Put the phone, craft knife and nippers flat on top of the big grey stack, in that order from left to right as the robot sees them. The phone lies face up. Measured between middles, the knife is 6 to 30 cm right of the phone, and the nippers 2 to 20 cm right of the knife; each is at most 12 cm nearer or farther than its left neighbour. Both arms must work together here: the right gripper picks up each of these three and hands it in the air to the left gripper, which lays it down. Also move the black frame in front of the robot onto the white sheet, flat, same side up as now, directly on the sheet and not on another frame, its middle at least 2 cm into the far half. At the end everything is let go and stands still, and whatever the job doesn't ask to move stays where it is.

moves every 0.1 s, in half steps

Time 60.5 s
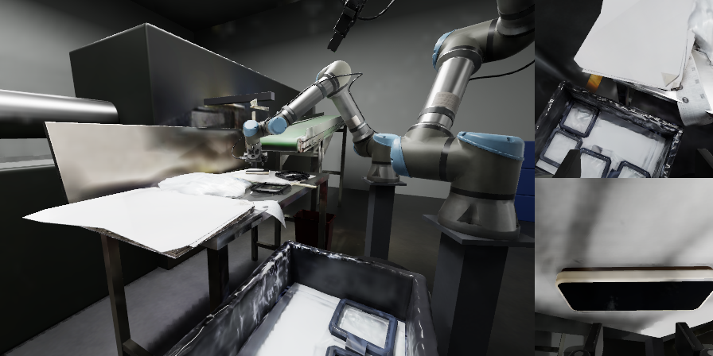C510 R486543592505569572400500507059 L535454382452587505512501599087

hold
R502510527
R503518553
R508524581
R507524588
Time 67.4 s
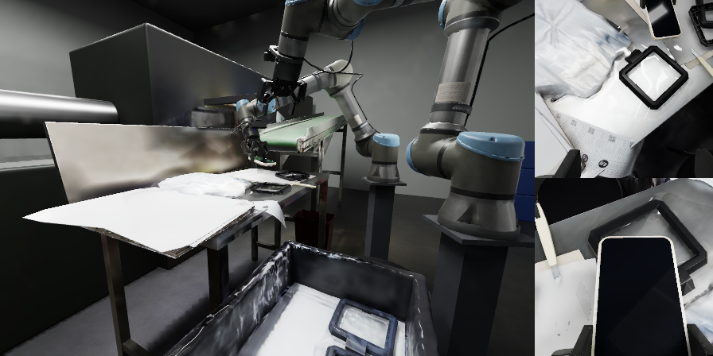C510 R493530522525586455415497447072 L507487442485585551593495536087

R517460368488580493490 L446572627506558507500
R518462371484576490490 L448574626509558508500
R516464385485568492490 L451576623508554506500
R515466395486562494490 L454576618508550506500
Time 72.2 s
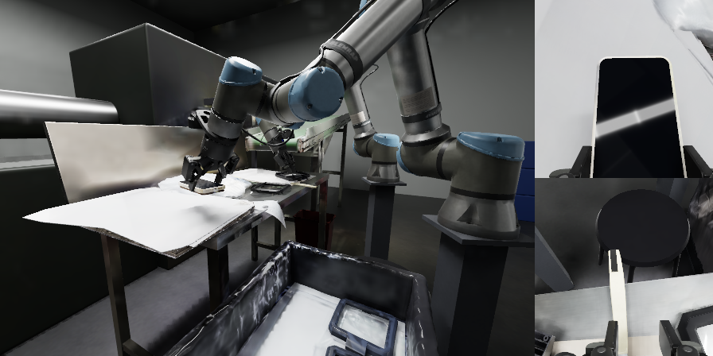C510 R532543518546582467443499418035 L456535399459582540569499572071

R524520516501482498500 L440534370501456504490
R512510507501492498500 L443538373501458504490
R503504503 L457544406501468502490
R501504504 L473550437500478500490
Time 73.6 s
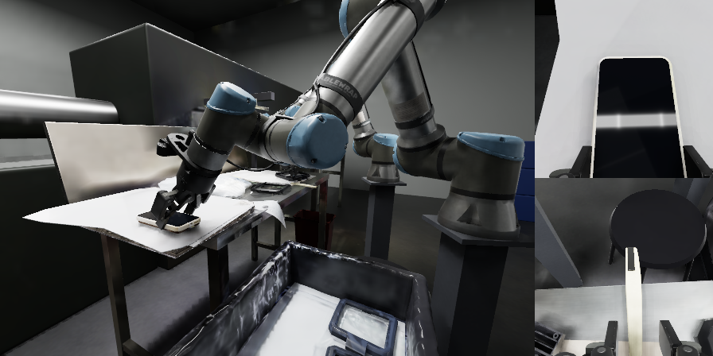C510 R535548519549582470448500415035 L446549376449581528547500588073

R523560487 L499496498500500500517
R517546489 L500494500501500502512
R508524493500502500464 L509464495
R505512496500502500464 L518436490
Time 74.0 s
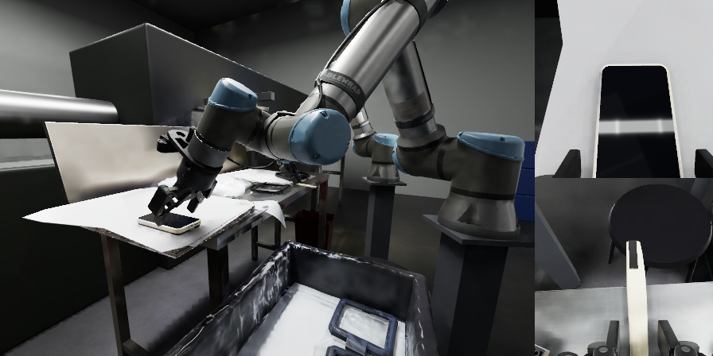C510 R538555518549582470447500415025 L447545375448581528547500588087

R502502499500502500466 L522418489
R502500499500500500482 L522422489
R502500499500500500486 L513454494
R502500499500500500486 L507482496
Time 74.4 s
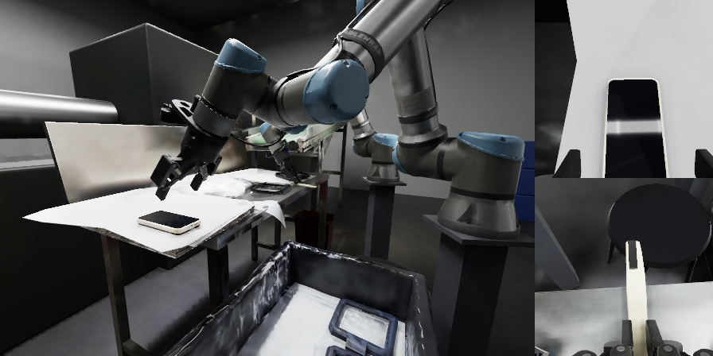C510 R538555518549582469447500415014 L450533374448581528547500588087

R502500499500500500486 L501504502
hold
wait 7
R496474499501502502490 L517492528499510498460
R489448499501504502490 L534484559499520498460
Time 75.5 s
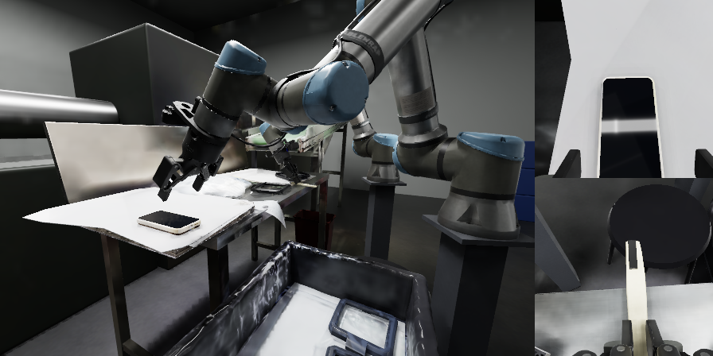C510 R538553518549582469446500416014 L452533377450581530550499587079

R467424472504534505490 L555470594498534499460
R450420446504560507490 L564462608498538499469
R437416421504582507490 L571458619497542497486
R436416417501584504490 L571458621497540497493
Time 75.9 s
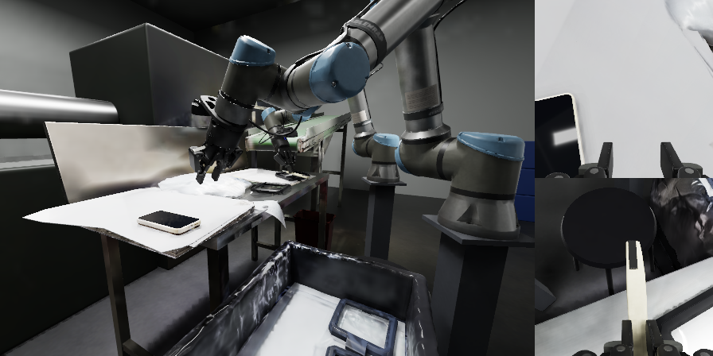C510 R528539508531584456419499442014 L464527397460582540569499572041

R435418415498584501490 L571458621497542497500
R436420417498582499490 L571458621498542499500
R439424422495574497490 L572460616498542501500
R443426427493570498490 L573460618498542501500
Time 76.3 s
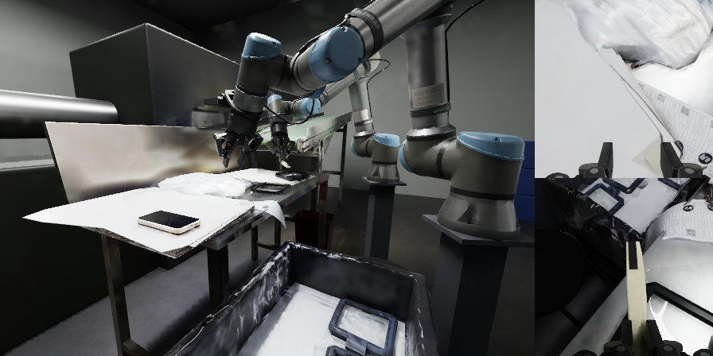C510 R516525493506583445401500489014 L477520419473583548586499551041

R457444446494552500490 L575460618498542501500
R469458459496540499490 L573458618498542501500
R486478481498518501490 L572458616499542502500
R495488491500508500490 L575458618501542502500
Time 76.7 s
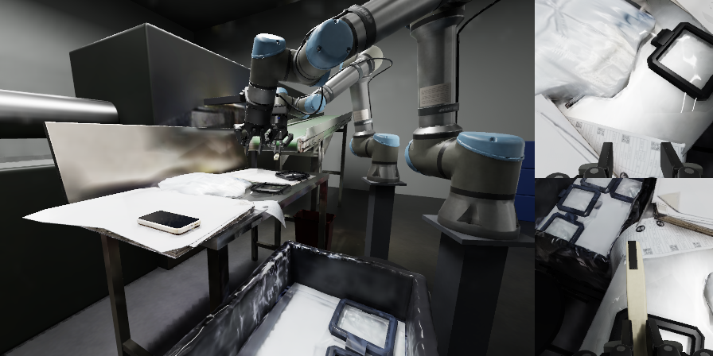C510 R511518487493582443401500512014 L491513441486584553597499526041

L577458617501544502500
L576458615502544501500
R499494498 L571466610502544501500
R499494498 L567472605502540501500
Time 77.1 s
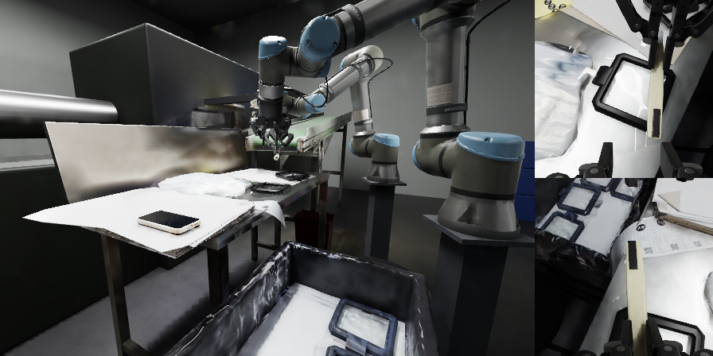C510 R511518487493582443401500512014 L505507462501583556600499498041

R499496498 L545496581501528502500
L525516557500516500500
L507518525
L503508510
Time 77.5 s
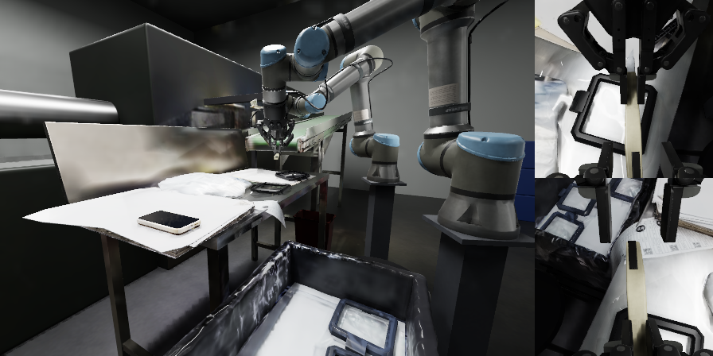C510 R511518487493582443401500512014 L510509471507583555599499488041

hold
hold
L500524515
L500552529501502502500
L504558534
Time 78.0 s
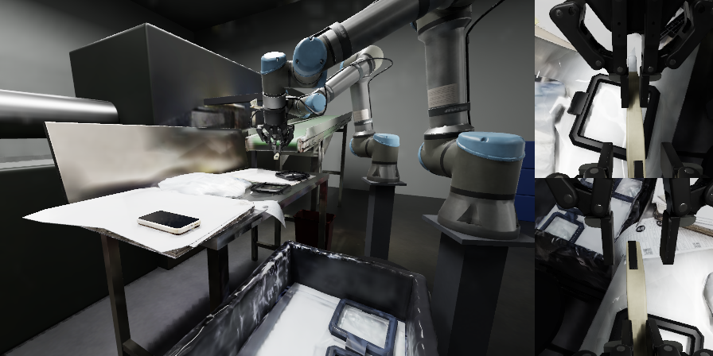C510 R511518487493582443401500512014 L510514475507583555599500488041

L504544526
L503522516499500498460
L502512508499500498460
L501502502500500500460
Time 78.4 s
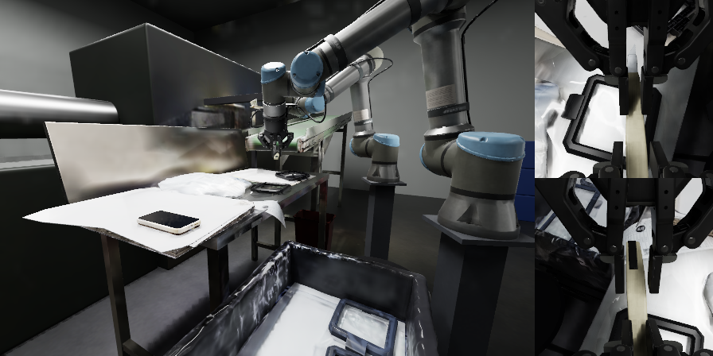C510 R511518487493582443401500512014 L510519477508583555599499487020

L500500500501500502476
L500500500500500500484
L500498500500500500484
L500498500500500500484
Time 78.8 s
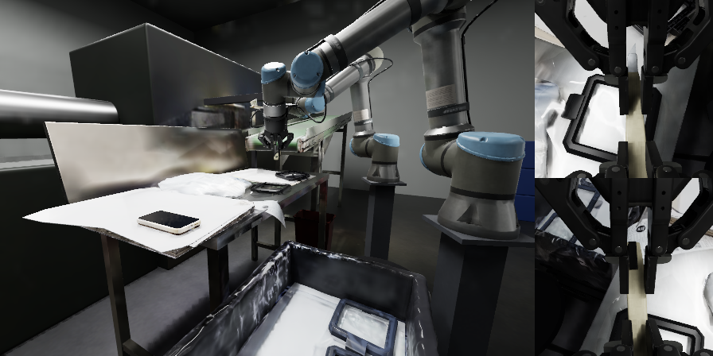C510 R511518487493582443401500512014 L511519477507583555599500487017

hold
hold
R500500500500500500522
R501498502498500501522
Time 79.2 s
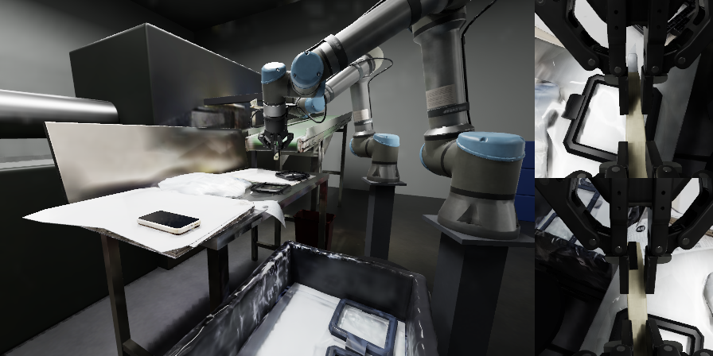C510 R511518486493582443401500512019 L510519477507583555599500487017

R501498502500500500522
R499496504500500500512
R504478520 L492502467
R504454534 L487502435500496500490
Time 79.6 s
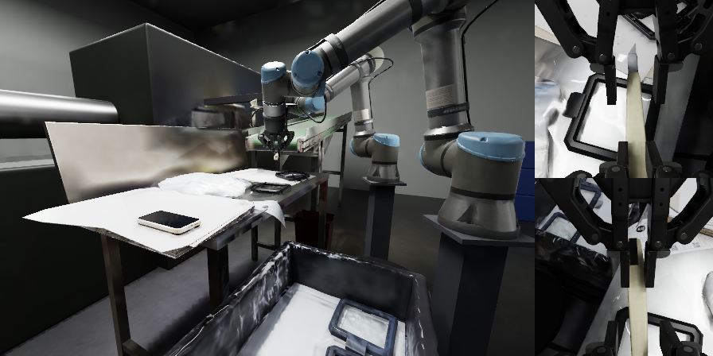C510 R512515488493582443401500512036 L510519474507583556599500487017

R524468553493512504500 L457512398498476501490
R541496561488524508500 L433520388498456501490
R570532579481538512519 L411528378498442499490
R583546588479544515519 L410528379499440498490
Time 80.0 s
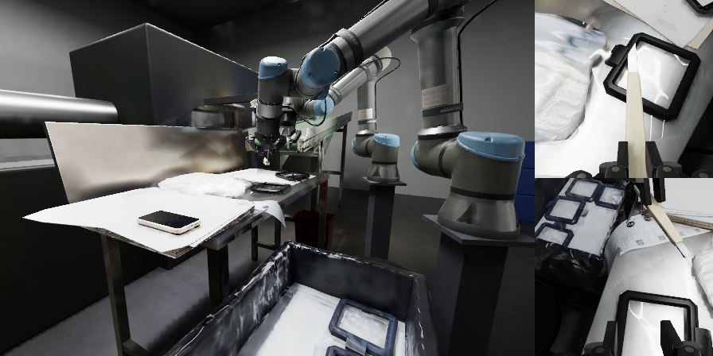C510 R520515501479576439404496528044 L497522454492583555599500515017

R595558595479548515517 L410530379499440498490
R595558593481548514500 L411532378502440499490
R594556597483548511500 L411536378502442499490
R593556602484548509500 L411540378501442498490
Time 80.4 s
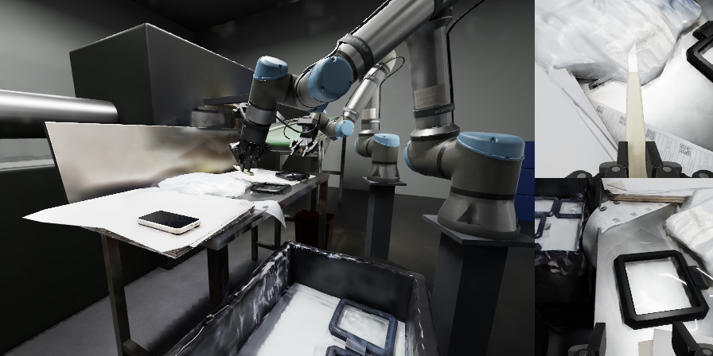C510 R537526518454566441418493556055 L481527432472583548586500550017

R586554608487550506500 L411544378499442498490
R580554614489552503500 L411546378500442500490
R564548625489554503500 L415552381500442500490
R553546635488554502500 L418558385500442500490
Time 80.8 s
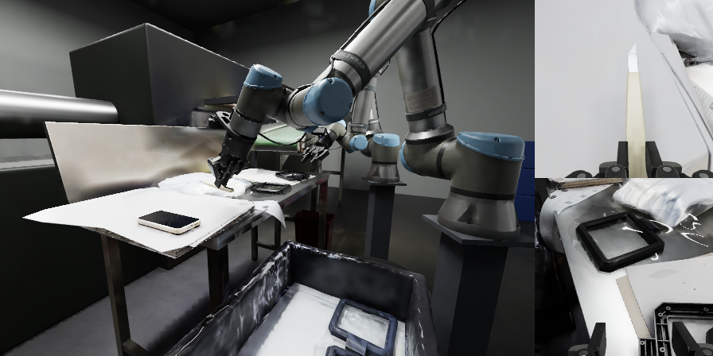C510 R551535540434560455441496581055 L465536410457583535562499578017

R536538642490556501500 L439562414500456500490
R526534644490556503500 L457566440500470500490
R513528648492556507500 L482556474500488500490
R507526650492554509500 L492544488
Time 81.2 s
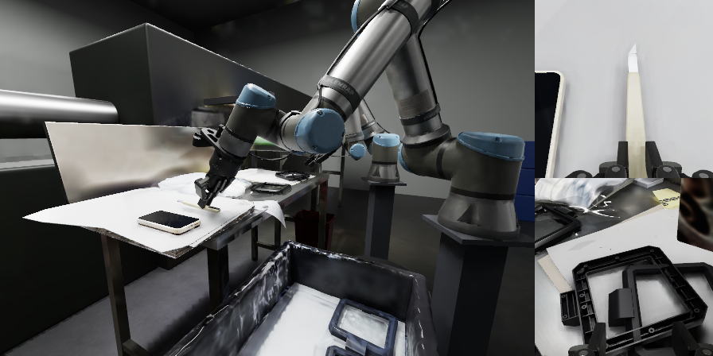C510 R555540567419555478473500596055 L458546400451583527547500588017

R499522651495552512500 L499524498
R498520649496552516500 L500512500
R502520648499552517500 L502506499
R509522643501552516500 L502504499
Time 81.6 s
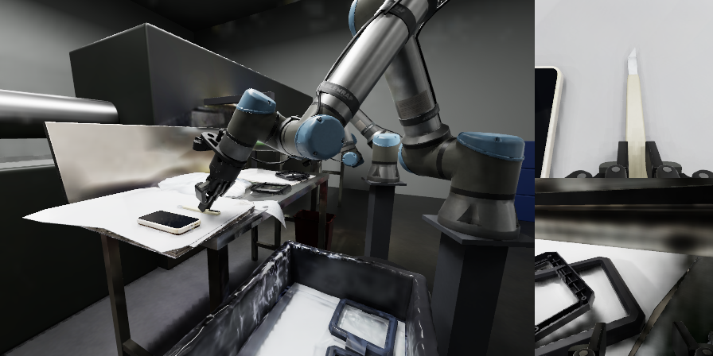C510 R555544594411546506507500600055 L458548400451583527547500588017

R515520614502542514500 L501504498
R519520584503532511500
R515512542502516506500
R507506517500506500500
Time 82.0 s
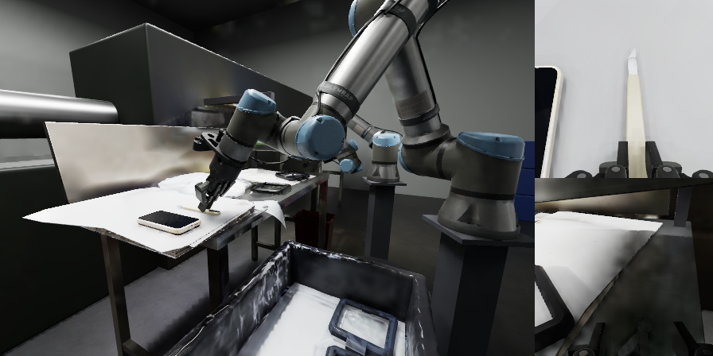C510 R557547608411540523525500597055 L458548400451583527547500588017

hold
hold
hold
hold
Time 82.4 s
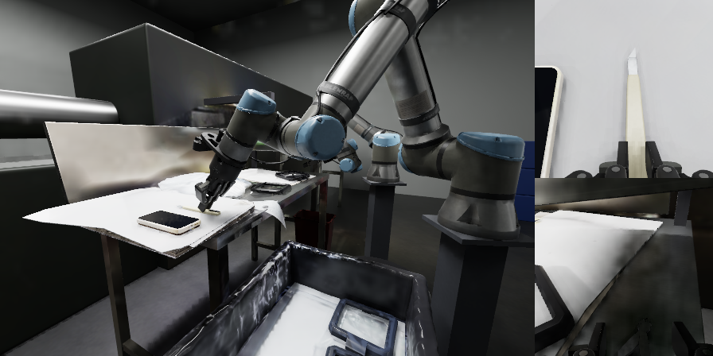C510 R557546608412541522524500597055 L458548400451583527547500588017

R494526500 L500502500500500500521
R485552500500502500500 L500500500500500500521
R482558501 L502498499500500500521
R484542501 L502496499500500500512
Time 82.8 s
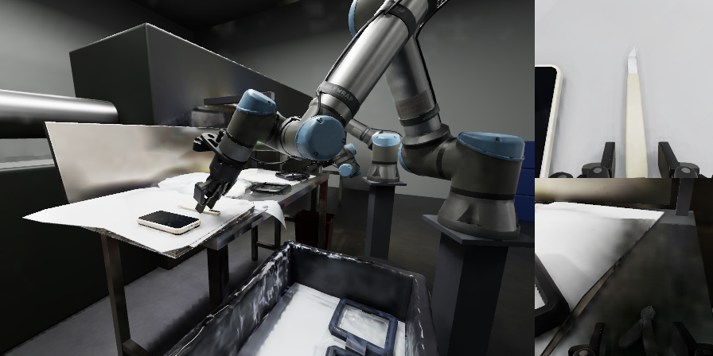C510 R555554608412541523525500597055 L458549400451583527547500588037

R490518501 L509464495
R494508500 L514432490
L519412488
L517418489
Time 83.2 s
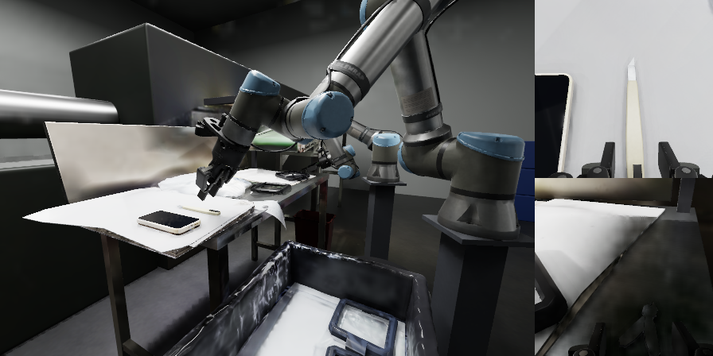C510 R554556608412541523525500597055 L460538398451583527547500588037

R500500500500500500460 L511448495
R500500500500500500460 L503476497
R500500500500500500460 L498496501
R500500500500500500463
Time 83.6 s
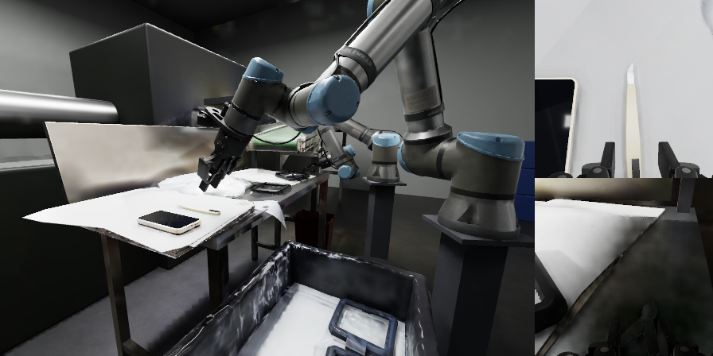C510 R554556608412541523525500597032 L462533398451583527547500588037

R500500500500500500467
R500500500500500500467
R500500500500500500467
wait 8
R501478498 L510492526499494496500
R504454493501496502490 L518486553498488494500
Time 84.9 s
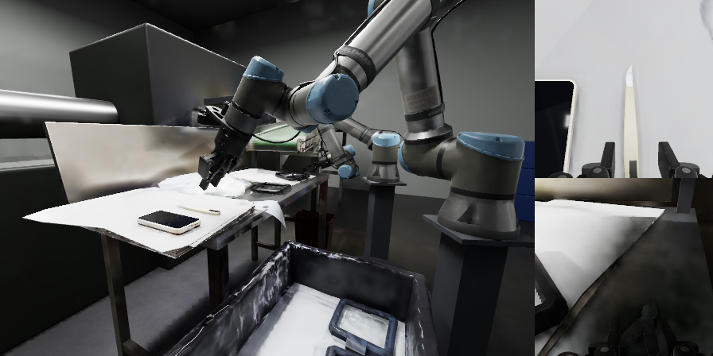C510 R554554608412541523525500597032 L462532400451583525545500589037

R489438455502484506490 L530476587497480489500
R472440421503472510490 L535474602498478486500
R452452381503462511490 L538466614497476484500
R448460367504458513490 L538464614499474484500
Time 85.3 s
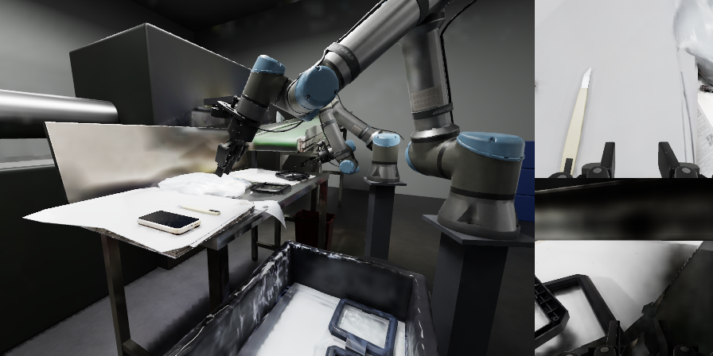C510 R548543593407535507507499600032 L468527419455588517532498595037

R448476355504456513490 L538464614499474484500
R452488354505458511490 L538466614500474485500
R454500353507462508490 L540466613498474488500
R454502353507464508490 L541466615498474488500
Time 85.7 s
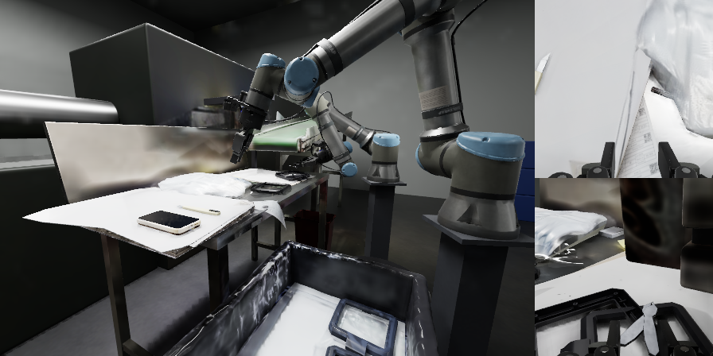C510 R539541566406529483481496598032 L475520441461592510515496599037

R457500354506466507490 L542464613499474490500
R454496353506468505490 L540466613500474492500
R449482359507474502490 L542470613498474492500
R442470363506478500490 L543470615498474492500
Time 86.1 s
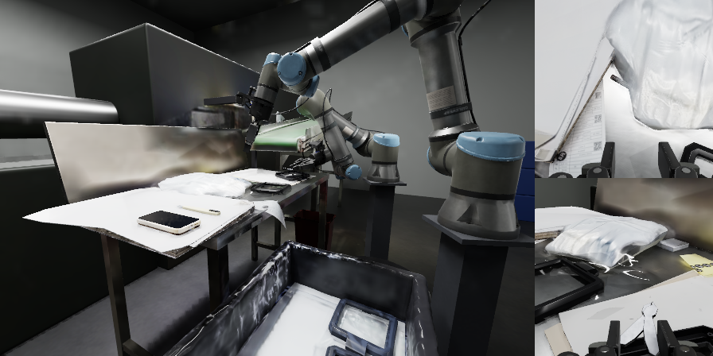C510 R530540539410528467463491592032 L483513462465594503499496600037

R434452371503480497490 L544470614498472492500
R428444377502480493490 L544472614500472494500
R419432391500482487490 L542472613498470494500
R411428399499482482490 L544474612497470497500
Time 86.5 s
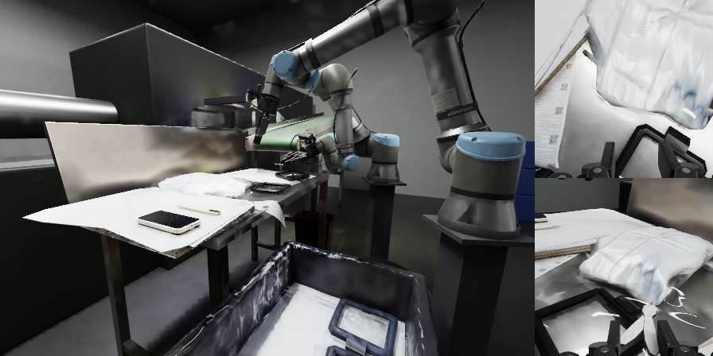C510 R517530517417534456451493587032 L491507483468595496480497598037

R411428405496480480490 L537482597495472497500
R416434406495478483490 L531492583495476497500
R439452420497480490490 L513514550497484497500
R456466438499484496490 L502530527498490499500
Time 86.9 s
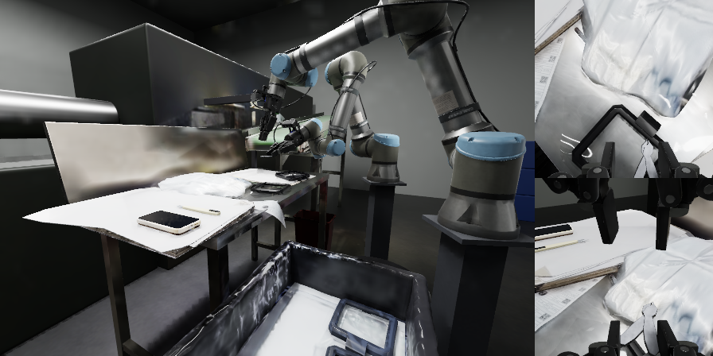C510 R503519501427541445440500580032 L495505497470595490467499594037

R482486468500490500490 L495528504
R492492486 L500516500
L502506499
L502506499
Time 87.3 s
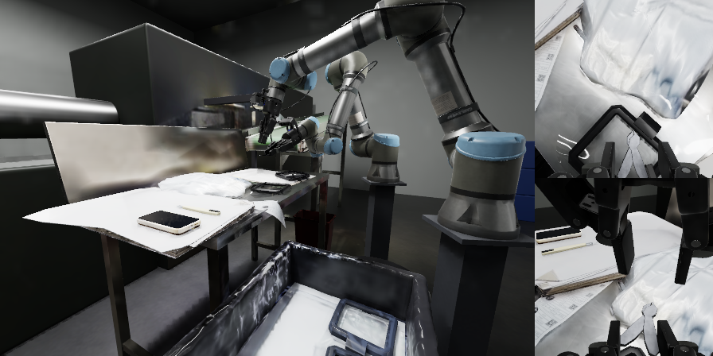C510 R501518498429541443438500578032 L495508497471595489466500594037

L500506500
L499506498
L499504498
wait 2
L493522496499506498500
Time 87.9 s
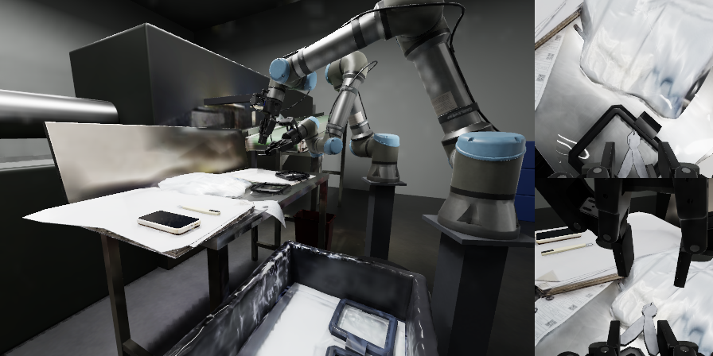C510 R501518498428540443438500578032 L495508497471595489466500594037

L486542494498510499500
L482554495499508498500
L484548496
L488538495
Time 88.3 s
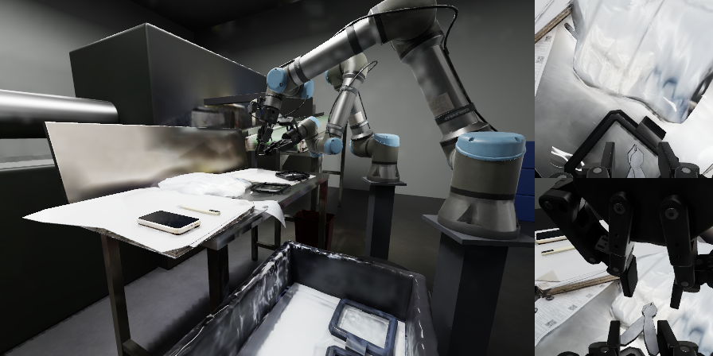C510 R501518498428540443438500578032 L492517496471595490470501595037

L493528496
L495516497500502500463
L498508501500502500463
L498504501500500500464
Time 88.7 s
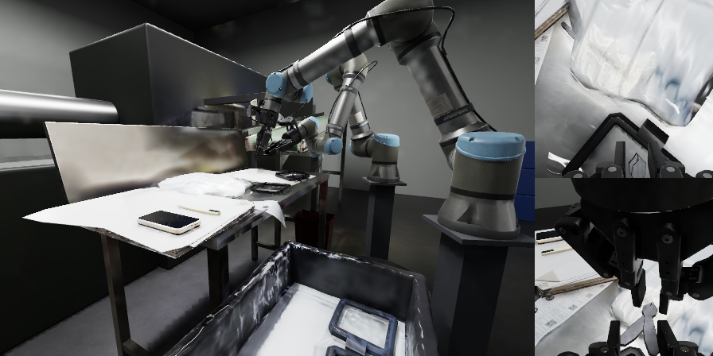C510 R501518498428540443438500578032 L491520496471595490470501596018

L500502500500500500480
L500502500500500500486
L500500500500500500486
L500500500500500500486
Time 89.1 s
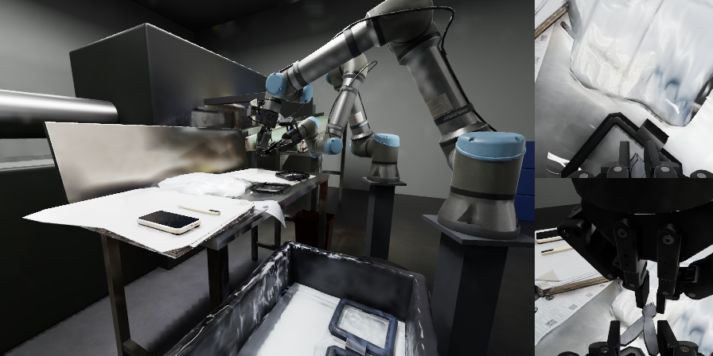C510 R501518498429541443438500578032 L491520496471595490470501595014

R501498502500502500520
R502498501500502500520
R503498503500500500520
R505498503500498500513
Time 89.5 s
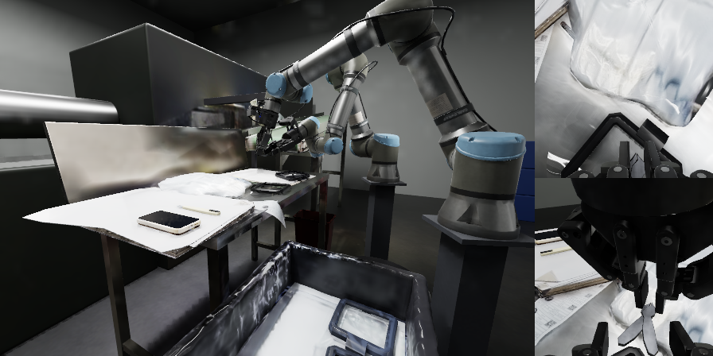C510 R501518498428540443438500578051 L491520496471595490470501595014

R524488518501500498500 L489474491
R543476533 L478448483
R536484523506512484500 L460450458500508500490
R513502502508520471500 L453474439501518498490
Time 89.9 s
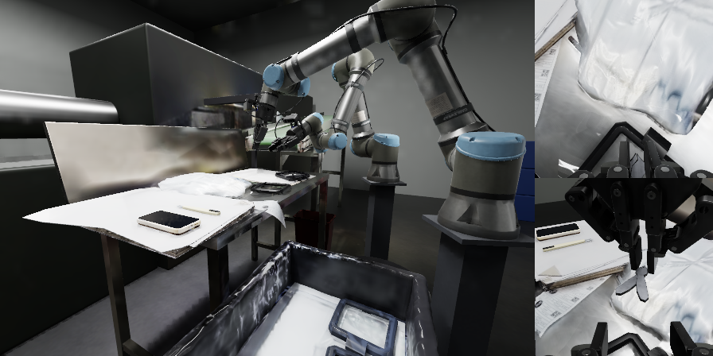C510 R507515502429546447441502581052 L487514491472595491473501596014

R488520474510536451500 L438512406501532498490
R480530466513542444500 L432530391503538495490
R476534453515550437484 L425544376501542498490
R479538450515552439484 L426544378501540498490
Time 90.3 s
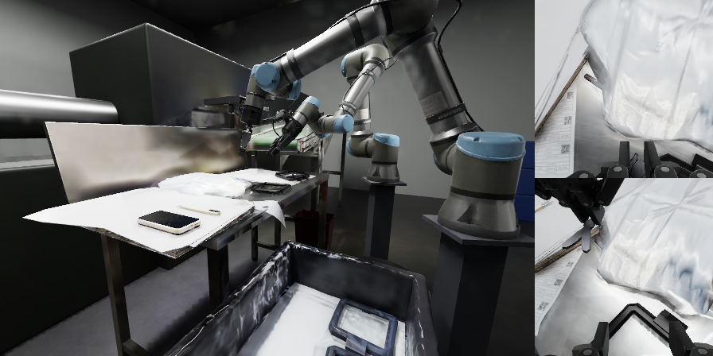C510 R503521496439574471468511594043 L474520471473596498497501600014

R481536445513560440485 L428548377500540500490
R481536445514564442500 L430552379500538500490
R485536444514568442500 L430558379500540500490
R490536445514570442500 L432560378501540502490
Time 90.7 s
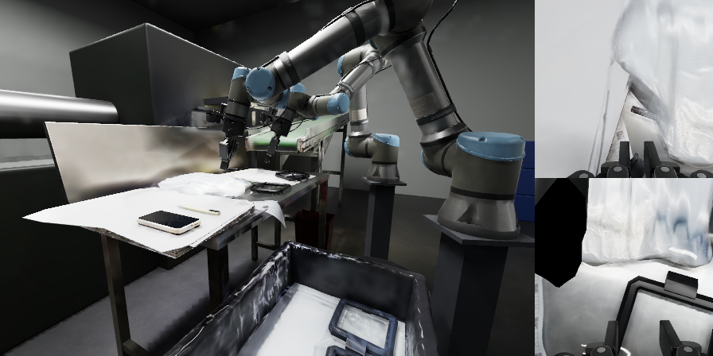C510 R500527486466594498513507599036 L461530448473596505522501598014

R493530454507558452500 L433566382503542503490
R495524464501546462500 L437570385504542505490
R499514482498522480500 L451572414503534503490
R500508494500510492500 L468572441501524504490
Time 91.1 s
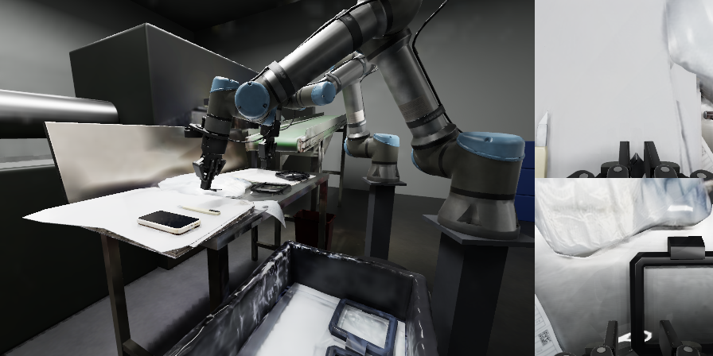C510 R499531480487599505538500592036 L451543429473595513545500589014

R501504502 L487558477501510502490
L495546489
L500522500
L501508502
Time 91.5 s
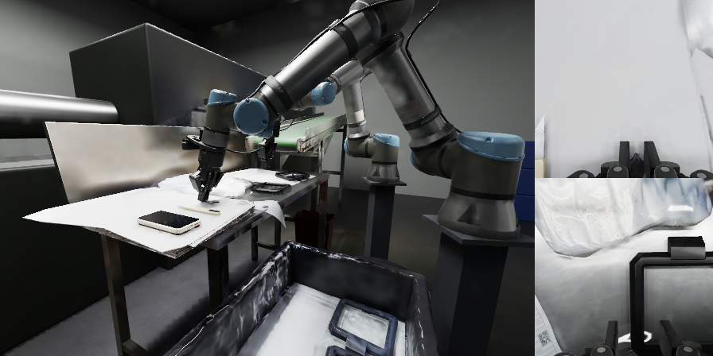C510 R499531480487599505538500592036 L450550427473595514547500588014

hold
hold
R501528504 L501498502500500500524
R502556506 L500498500500500500524
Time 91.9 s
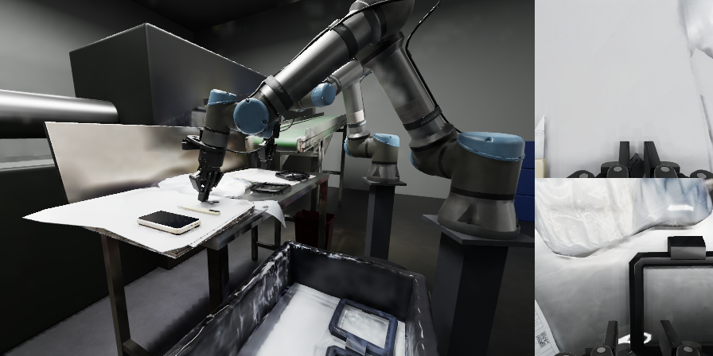C510 R499534480487599506539500592036 L450550427473595514547500588019

R502580506 L500496500500500500524
R501584504 L500494500500500500515
R501582502 L503462497
R501576502 L507430496
